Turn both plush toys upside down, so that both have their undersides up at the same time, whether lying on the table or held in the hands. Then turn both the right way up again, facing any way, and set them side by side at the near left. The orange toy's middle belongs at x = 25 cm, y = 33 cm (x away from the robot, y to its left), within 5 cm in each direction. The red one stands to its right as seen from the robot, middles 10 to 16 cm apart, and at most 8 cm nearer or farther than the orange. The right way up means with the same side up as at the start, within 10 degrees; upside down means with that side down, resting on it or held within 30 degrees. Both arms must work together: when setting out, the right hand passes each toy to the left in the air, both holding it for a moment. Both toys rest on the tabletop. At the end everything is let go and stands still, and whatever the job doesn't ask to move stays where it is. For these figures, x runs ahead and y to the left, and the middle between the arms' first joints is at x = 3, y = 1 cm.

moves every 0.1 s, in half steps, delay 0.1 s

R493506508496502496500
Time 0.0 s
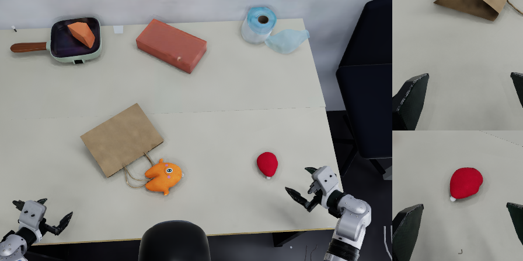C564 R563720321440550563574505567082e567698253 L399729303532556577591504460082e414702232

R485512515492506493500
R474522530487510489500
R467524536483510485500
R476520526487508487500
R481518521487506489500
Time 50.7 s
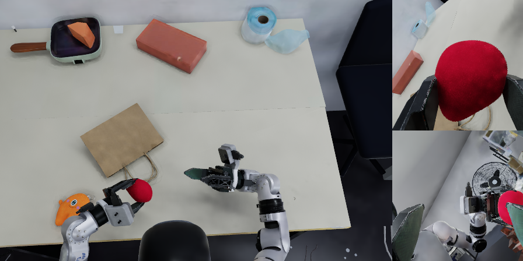C564 R492690312415449491451574545081e544711278 L459709309569539561531561427056e421713241

L462542493459478511490
L462544491461478511490
L462546491459480513490
L462544491459480513490
L460544493459478513490
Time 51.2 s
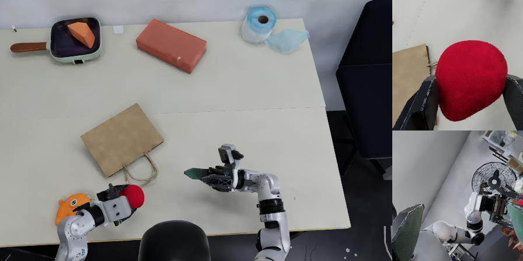C564 R492690312414449491451575545081e544711278 L452718307557562554537540416056e417708242

L461546491459478511490
L459546491459478511490
L459546491459478513490
L459546491459478513490
L462550493463478514490
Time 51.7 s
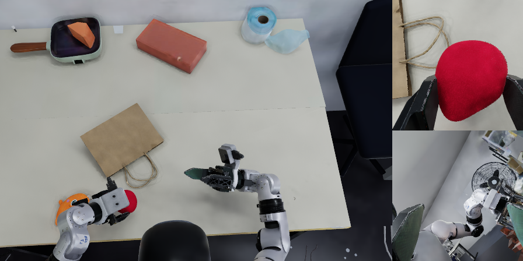C564 R492690312414449492451575545081e544711278 L445727305544581539546517413056e413702247

L464550494465480512490
L472536496477486508490
L476530498485488509490
L480528501489490507490
L480524505491490507490
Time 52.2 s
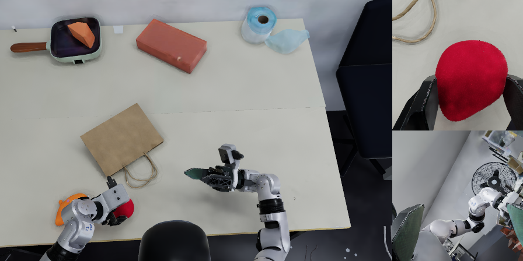C564 R492690312414449492451575545081e544711278 L443736303538589525552501415056e413700251

L480520507495492508490
L481514509497494508490
L483512509499494508490
L485512509500494506490
L485512509500494506490
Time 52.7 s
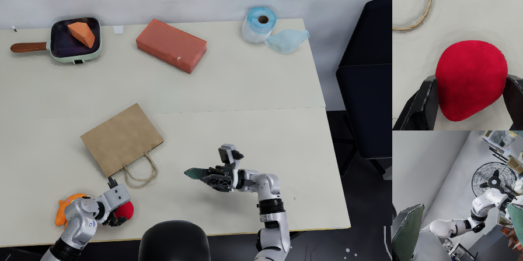C564 R492690312414449492451575545081e544711278 L442741302536591520554498416056e413701252

L483512509500494506490
L485506509502494506490
L485502509504496506490
L485498509504496504490
L487498509504496504490
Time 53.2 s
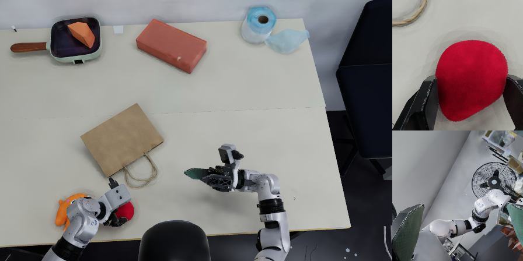C564 R492690312414449492451575545081e544711278 L441743302535592519555496417056e414702253

L487496509504496504490
L487496509504496504490
L487496507504496504490
L490498505
L494498504
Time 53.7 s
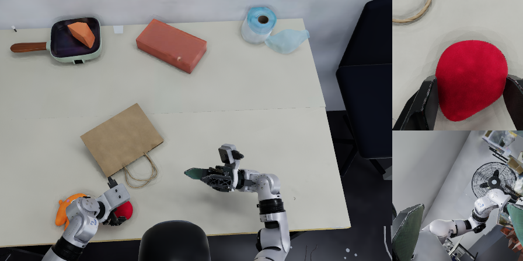C564 R492690312414449492451575545081e544711278 L440742303533592521556498417056e414702253

hold
hold
hold
L500500500500500500528
L500500500500500500528
L500500500500500500522
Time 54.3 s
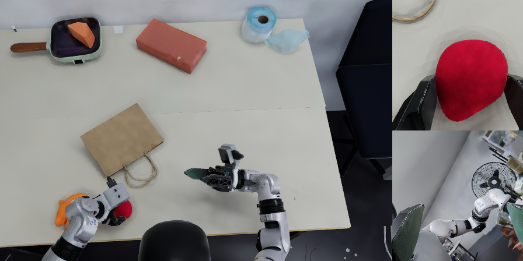C564 R492690312414449492451575545081e544711278 L440742303533592521557499418078e414701253

L500500500500500500505
hold
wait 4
L496484496
L490468493
L489438487
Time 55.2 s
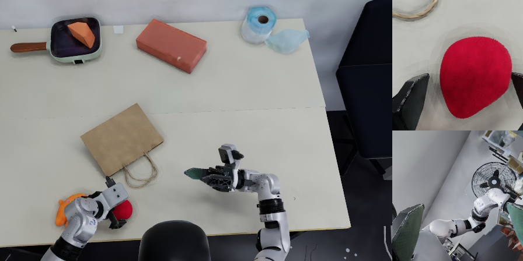C564 R492690312414449492451575545081e544711278 L438740303530592523558501418081e413699253

L491418483
L491400481
L493392483498504494500
L495404488498502494500
L499420488498502494500e490434493
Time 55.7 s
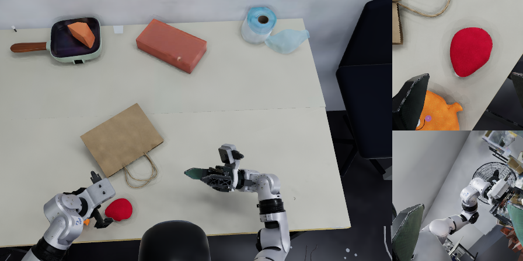C564 R492690312414449492451575545081e544711278 L433720300530593522557502418081e409688252

L501454492e494456494
L506480494498502494500
L508496501500502494500
L504498500
hold
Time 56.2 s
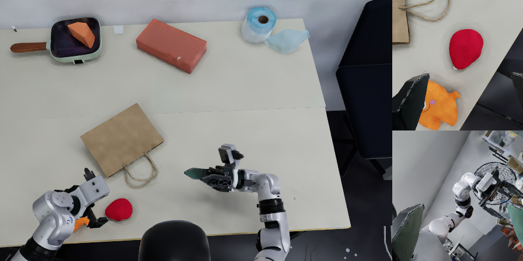C564 R492690312414449492451575545081e544711278 L433714299531593522556500417081e408682251

hold
hold
hold
hold
hold
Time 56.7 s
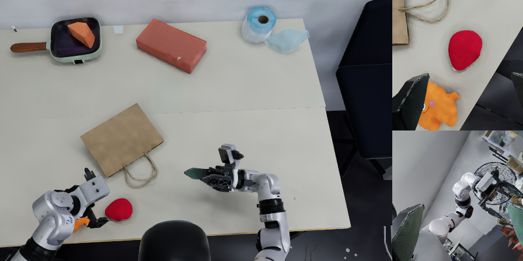C564 R492690312414449492451575545081e544711278 L434714299532592521556500417081e408682251

hold
hold
hold
hold
hold
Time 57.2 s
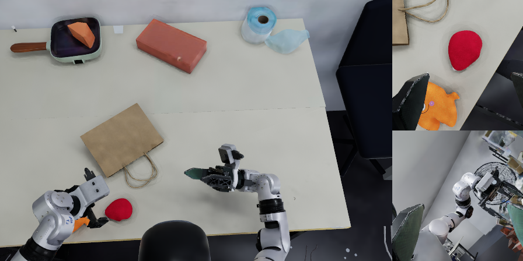C564 R492690312414449492451575545081e544711278 L434714299532592521556500417081e408682251

hold
hold
hold
hold
hold
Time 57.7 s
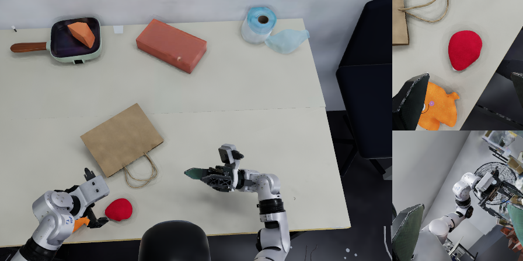C564 R492690312414449492451575545081e544711278 L434714299532592521556500417081e408682251

done
